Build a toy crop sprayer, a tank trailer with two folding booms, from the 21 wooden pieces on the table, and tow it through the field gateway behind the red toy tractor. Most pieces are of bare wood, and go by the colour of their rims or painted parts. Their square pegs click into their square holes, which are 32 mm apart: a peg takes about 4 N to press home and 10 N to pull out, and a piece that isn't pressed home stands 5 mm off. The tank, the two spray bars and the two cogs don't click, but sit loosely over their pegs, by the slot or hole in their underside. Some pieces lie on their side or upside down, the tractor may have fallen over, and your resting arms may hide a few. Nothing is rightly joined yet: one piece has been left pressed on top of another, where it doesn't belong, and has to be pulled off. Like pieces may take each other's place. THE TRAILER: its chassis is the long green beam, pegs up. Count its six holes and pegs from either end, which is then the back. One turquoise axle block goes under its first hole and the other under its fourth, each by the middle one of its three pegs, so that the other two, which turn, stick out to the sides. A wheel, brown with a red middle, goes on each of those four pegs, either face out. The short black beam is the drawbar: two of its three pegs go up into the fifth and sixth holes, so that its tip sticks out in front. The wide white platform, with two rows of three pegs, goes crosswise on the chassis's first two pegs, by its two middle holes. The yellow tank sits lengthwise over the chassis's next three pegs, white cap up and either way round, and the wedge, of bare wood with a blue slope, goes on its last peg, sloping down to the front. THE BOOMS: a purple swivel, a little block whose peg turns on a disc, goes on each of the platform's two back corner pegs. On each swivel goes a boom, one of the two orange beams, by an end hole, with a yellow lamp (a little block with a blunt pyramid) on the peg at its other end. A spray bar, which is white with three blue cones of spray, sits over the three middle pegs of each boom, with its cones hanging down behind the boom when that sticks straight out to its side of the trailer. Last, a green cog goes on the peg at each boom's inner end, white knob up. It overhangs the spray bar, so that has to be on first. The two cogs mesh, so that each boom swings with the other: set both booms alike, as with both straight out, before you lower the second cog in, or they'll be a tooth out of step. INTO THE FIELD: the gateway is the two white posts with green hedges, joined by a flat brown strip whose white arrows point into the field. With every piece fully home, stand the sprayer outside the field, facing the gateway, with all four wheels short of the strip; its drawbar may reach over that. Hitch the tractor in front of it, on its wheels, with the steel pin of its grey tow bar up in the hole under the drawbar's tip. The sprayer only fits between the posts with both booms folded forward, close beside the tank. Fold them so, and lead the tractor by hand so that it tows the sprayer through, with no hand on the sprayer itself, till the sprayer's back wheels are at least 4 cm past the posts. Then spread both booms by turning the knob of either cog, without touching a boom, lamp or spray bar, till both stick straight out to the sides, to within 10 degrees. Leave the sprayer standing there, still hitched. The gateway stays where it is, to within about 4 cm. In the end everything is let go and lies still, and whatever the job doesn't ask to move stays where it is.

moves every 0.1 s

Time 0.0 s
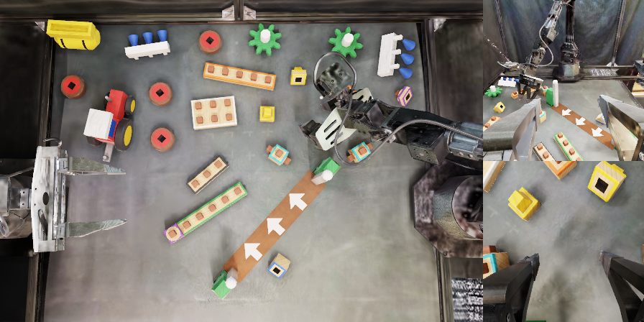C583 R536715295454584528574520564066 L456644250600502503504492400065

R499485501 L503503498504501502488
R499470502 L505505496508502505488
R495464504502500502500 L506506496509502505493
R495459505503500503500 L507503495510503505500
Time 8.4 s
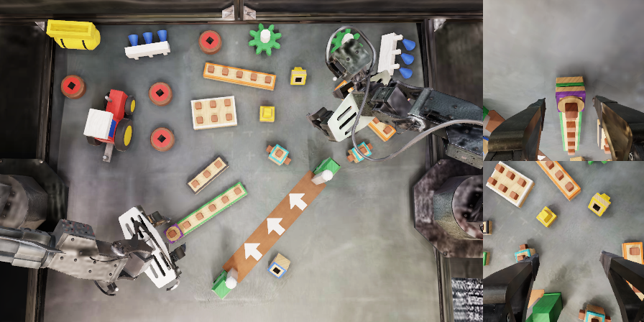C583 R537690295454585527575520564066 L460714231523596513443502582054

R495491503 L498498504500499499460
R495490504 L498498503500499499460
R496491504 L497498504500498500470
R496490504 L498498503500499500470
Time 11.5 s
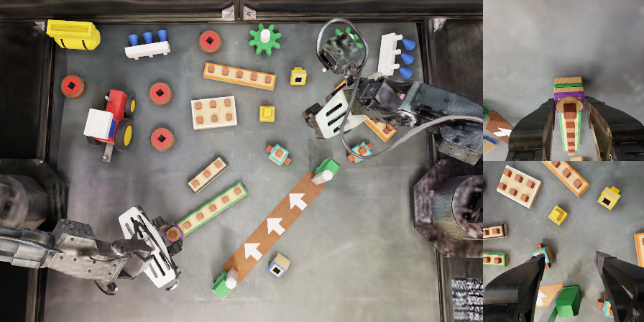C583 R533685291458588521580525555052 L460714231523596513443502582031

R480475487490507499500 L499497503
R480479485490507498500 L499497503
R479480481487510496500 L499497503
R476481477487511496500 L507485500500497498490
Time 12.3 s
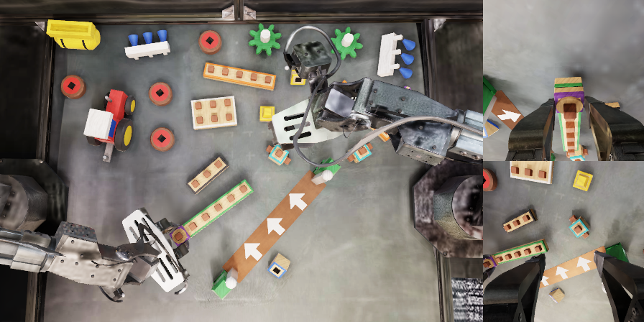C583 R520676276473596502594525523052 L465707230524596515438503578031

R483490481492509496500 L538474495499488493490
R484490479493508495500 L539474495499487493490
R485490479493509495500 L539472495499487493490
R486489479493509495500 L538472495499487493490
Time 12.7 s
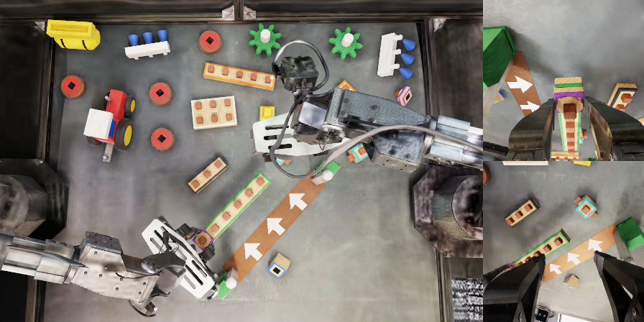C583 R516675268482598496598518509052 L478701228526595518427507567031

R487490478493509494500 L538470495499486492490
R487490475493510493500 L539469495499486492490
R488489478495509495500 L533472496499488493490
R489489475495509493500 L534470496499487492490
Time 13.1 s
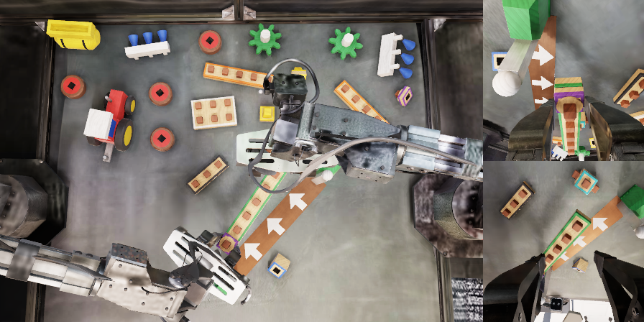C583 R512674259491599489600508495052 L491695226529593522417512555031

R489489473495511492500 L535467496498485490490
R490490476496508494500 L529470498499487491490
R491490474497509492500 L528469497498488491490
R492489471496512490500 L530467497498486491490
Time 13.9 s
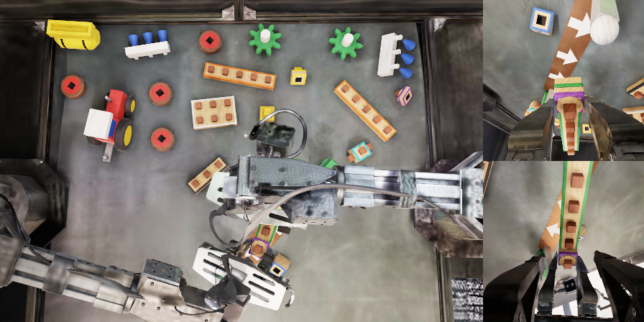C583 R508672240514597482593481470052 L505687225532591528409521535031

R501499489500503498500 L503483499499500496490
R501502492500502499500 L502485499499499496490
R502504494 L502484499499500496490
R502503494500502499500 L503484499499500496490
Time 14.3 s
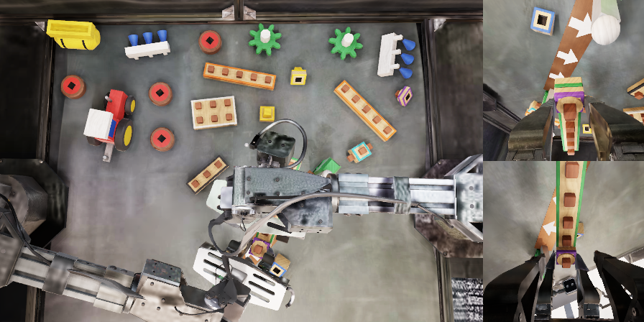C583 R509674236517597481592477467052 L505687225532591528409521535031

R502503495500502499500 L502484499499500497490
R503502495500502498500 L502484499499500497490
R502502495 L502484498499500497490
R502500496 L503484499499500496490
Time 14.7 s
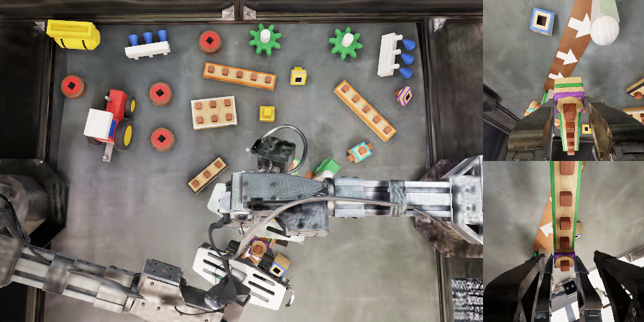C583 R509677235519596481590475465052 L505687225531591528408521534031

R501497497 L502485499499500496490
R501496499 L503483500499499496490
R501495500 L502485500500500497490
R501496499 L502484499500500496490
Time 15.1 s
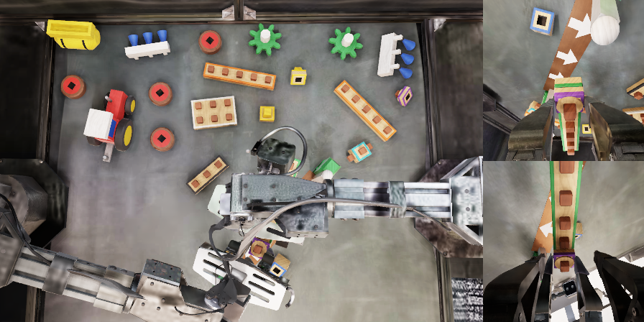C583 R509677234519596481590475465052 L505687225532591528409521534030

R501496500 L503484499500500496490
R500495499 L502485499499500496490
R500495499 L502485499499500497490
R500495499 L502484498499500497490
R500494499 L502484499499500497490
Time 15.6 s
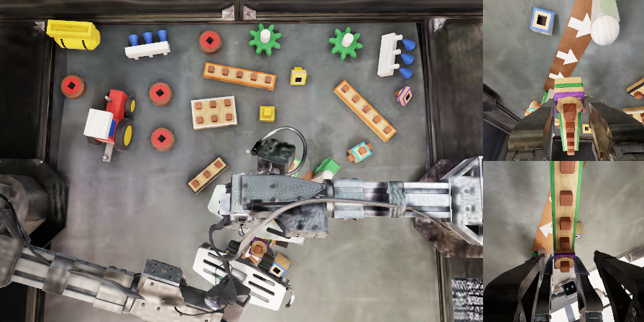C583 R509677234519596481590475465052 L505687225532591528409521534030

R501495500 L502484499499500496490
R501494499 L502484499499500496490
R500494499 L503485500499499496490
R501495499 L502485500499499497490
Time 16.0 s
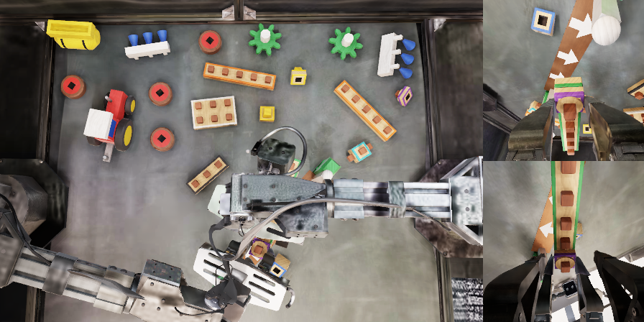C583 R509677234519596481590475465052 L505687225532591528409521534030

R500494499 L502483499499500496490
R500494499 L502484500499499497490
R500495500 L502485500499499497490
R501496500 L503484500499499496490
R500494499 L502485499499500496490
R501495500 L503485500499500496490
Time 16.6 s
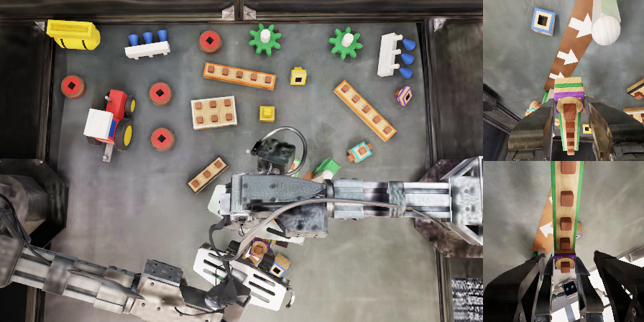C583 R509677234519596481590475465052 L505687225532591528409522534030

R501494498 L502485501500499497490
R500494500 L502484502500499497490
R500494499 L501485500500500497490
R501494500 L502484499499500496490
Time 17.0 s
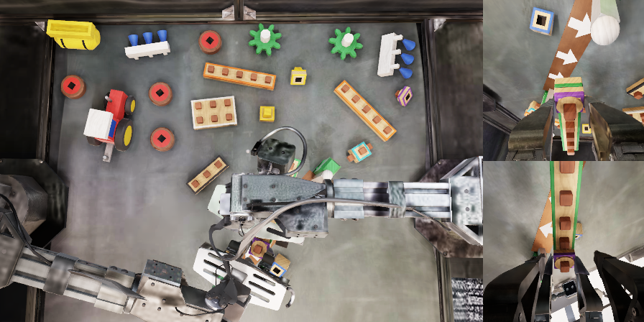C583 R509677234519596481590475465052 L505687225531591528408521534030

R500494500 L502484499499500496490
R500494499 L503484499499500496490
R500494500 L502485500499500496490
R500494499 L501484500499500497490
R500493499 L501484500499499496490
R501496500 L502484501500499496490
R500495499 L502484499499500496490
R500494500 L502484501499499497490
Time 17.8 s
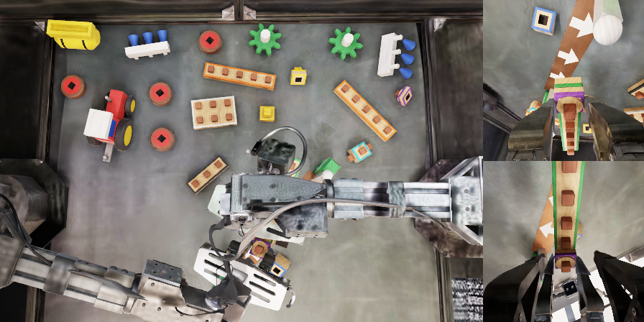C583 R509677234519596481590475465052 L506687225532590528409522534030

R500495500 L501485500499500497490
R500494500 L501484499499500497490
R501494499 L502483500499500496490
R500494499 L501484500499500497490
R501494500 L502483501500500496490
R500494499 L502484501500499496490
R500495500 L502484500499499497490
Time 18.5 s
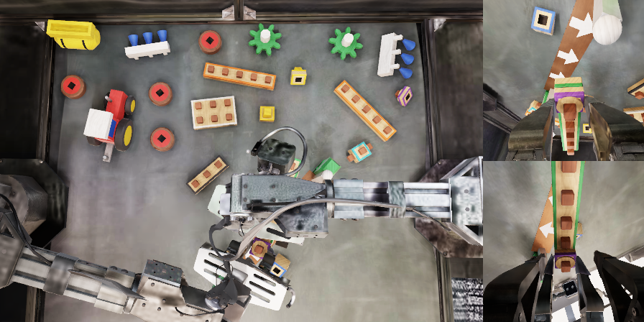C583 R509677234519596481590475465052 L506687225532590528409521534030

R499494500 L502484500499499496490
R499494500 L501485500499500497490
R500494500 L501485499499500497490
R501495500 L502484499499500496490
R500500501500502503500 L502484499499500496490
R499503502500503504500 L502484500499500496490
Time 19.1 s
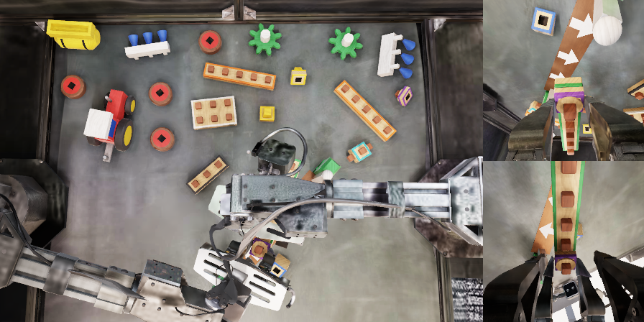C583 R509679234519596480590475465052 L506687225532591528409522534030

R500501501500502505500 L501484500500500497490
R501498501500502505500 L501483501500500497490
R501498502500502505500 L501485499499500497490
R501499501500502504500 L502484500499500496490
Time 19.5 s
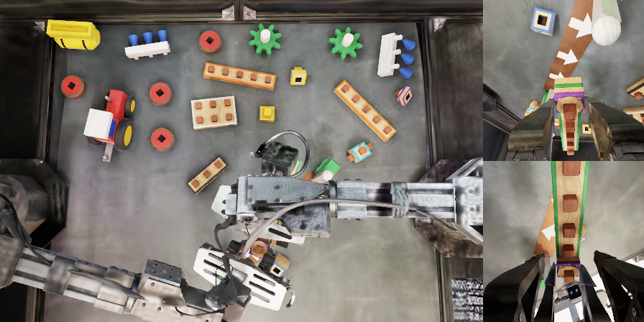C583 R509682234516597480590477463052 L505687225532591528408521534030

R500499502500502504500 L502484500499499496490
R500496502500501504500 L501484499499500497490
R501493502500501503500 L501483500499500496490
R501491502 L501485499499500497490
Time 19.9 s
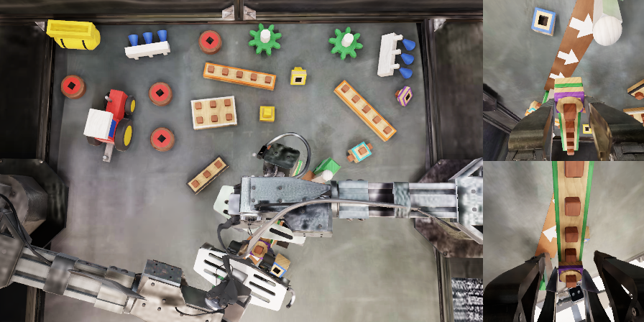C583 R509684234515597480590478462052 L506687225532591528409522534030

R500490503 L502483500499499496490
R500490502 L501484500499499497490
R500490502 L502484500499500496490
R500491502 L502485500499500496490
R500490503 L501484500499500496490
R500489503500501503500 L500484500
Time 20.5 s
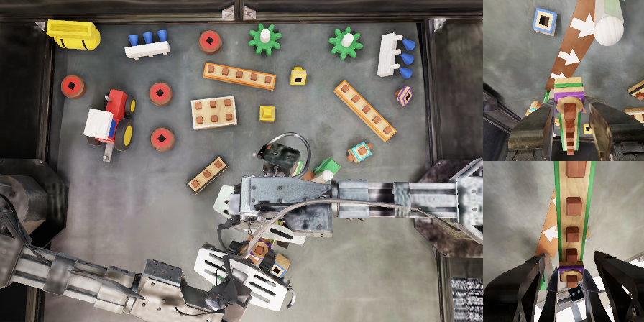C583 R509684234514597480590479462052 L506687225532591528409522534030

R500490502 L501483501500500497490
R500490502 L501485500
R500491502 L501483501499499497490
R500491503 L501484501500499496490
R500493502 L501484499499500496490
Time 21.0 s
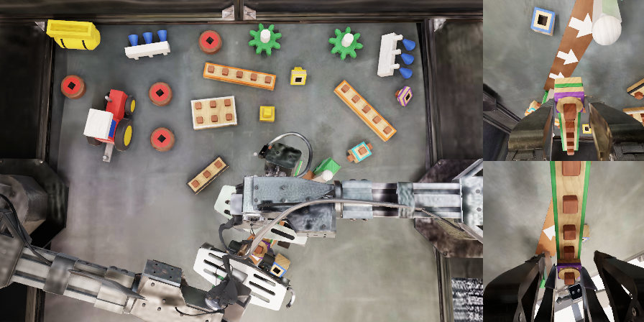C583 R510683233513597480590480462052 L505687225532591528408521534030

R500495502 L502484500499500496490
R500495502 L501484500499500497490
R500495502 L500485498499500497490
R499494503 L500485500
R500494502 L501483499499500496490
R500494502 L501484499499500497490
R499494502 L501484500499500497490
R500494502 L501484500500500497490
R499495502 L501485500500500497490
R499494502 L501484500500500497490
R499494502 L502485500499499497490
R499495502 L502484500499500496490
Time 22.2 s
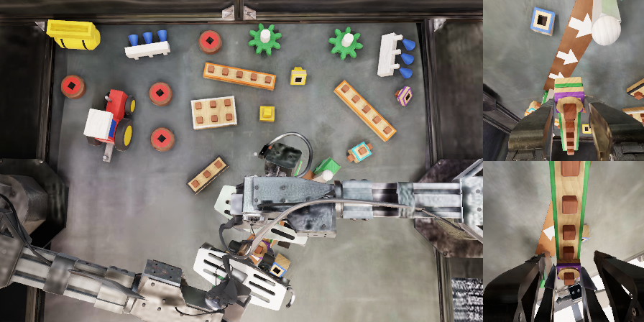C583 R510683233513597480590480462052 L505687225532591528408521534030

R499494502 L501485500499500497490
R499495502 L502483500499500496490
R499494502 L501484500499500496490
R499495501 L501485500499500497490
R499494502 L501485500499500497490
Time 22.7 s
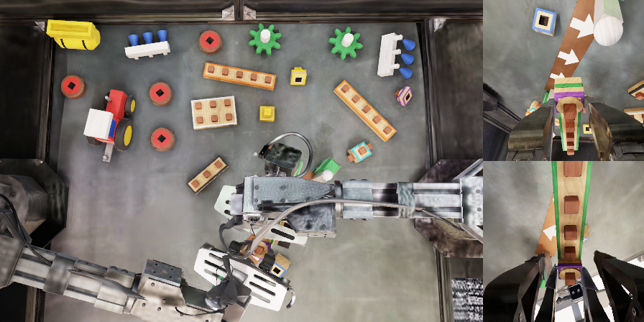C583 R510683233513597480590480462052 L506687225532591528409522534030

R500494502 L501483500500500497490
R499494502 L501484501500499497490
R500494502 L501485500499500497490
R499494502 L502485500499500496490
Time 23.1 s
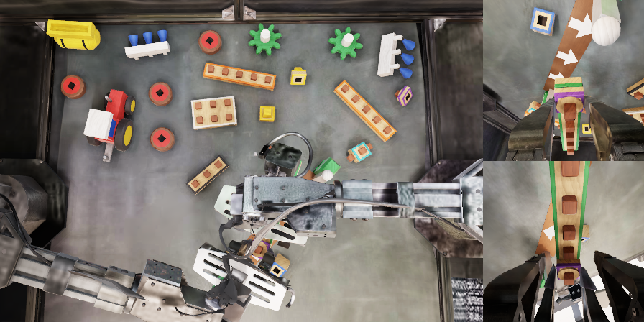C583 R510683233513597480590480462052 L505687225532591528408521534030

R499494503 L502485499499500496490
R500495502 L501485499499500497490
R500495502 L501485501500500497490
R499494502 L501484501500500497490
R500494502 L501484500499500497490
R499494502 L501484500499499497490
R499500501 L502484500499500496490
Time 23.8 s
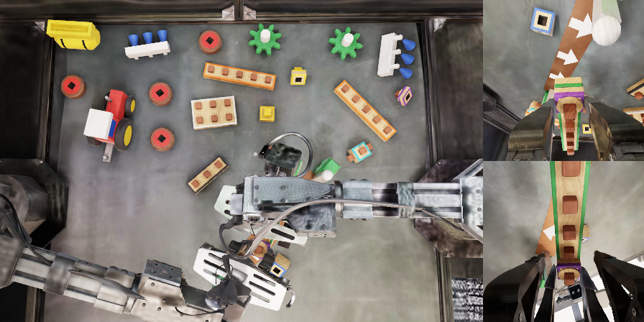C583 R510684233513597480590480462052 L505687225532591528409521534030

R500504500500500501500 L502484501499499496490
R501508500 L501484500500500497490
R500507499 L502484502500499496490
R500504500 L501484500499500497490
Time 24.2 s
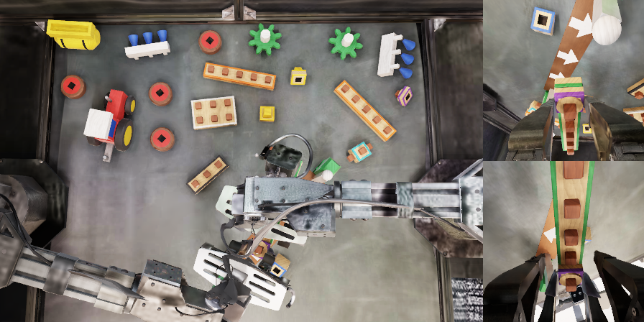C583 R510686233513597480590480461052 L505687225532591528409521534030

R501505499 L502484499499500496490
R501506499 L501484499499500497490
R501507498 L501484499499500497490
R501507499 L501484499499500496490
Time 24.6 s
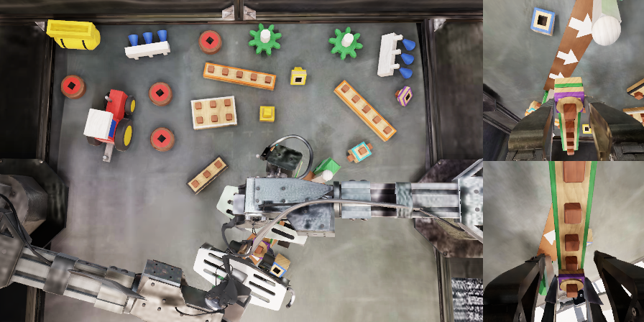C583 R510688233513597480590480461052 L505687225532591528409521534030

R501505498 L502484499499500496490
R500502498 L501485501500500497490
R500501497 L501484501500499497490
R501501498 L501484500499500497490
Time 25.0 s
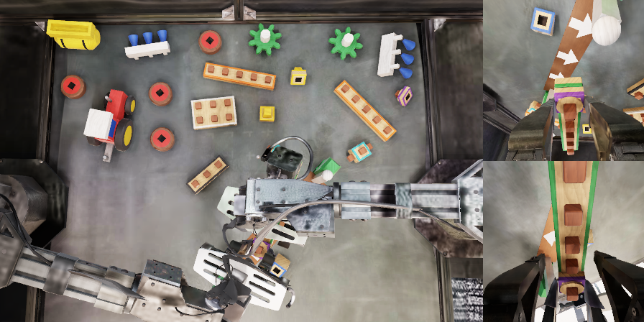C583 R510689233513597480590480461052 L505687225532591528409521534030

L502485500499500496490
L502484500499500496490
L501484500499499496490
L501484501500499497490
L501483501499500496490
